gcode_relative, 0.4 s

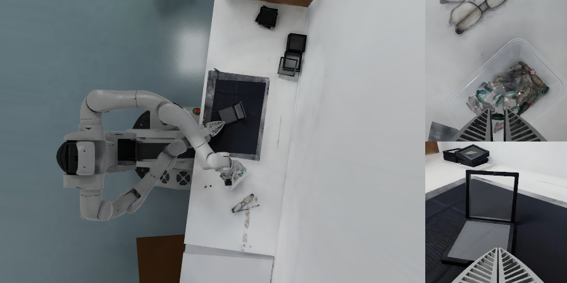R 553 156 24, 76 43 -49, 49 -87 1, 0. L 615 -91 88, 21 -19 -96, -98 -9 -19, 15. Camera 495 112 2003, 0 -3 -100, 100 1 0

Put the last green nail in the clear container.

T1 G91 G1 X0.0 Y0.0 Z0.0 A0.0 B0.0 C0.0 S0.1
T2 G91 G1 X-1.3 Y-18.8 Z-17.9 A-0.7 B-0.4 C-0.3 S12.2
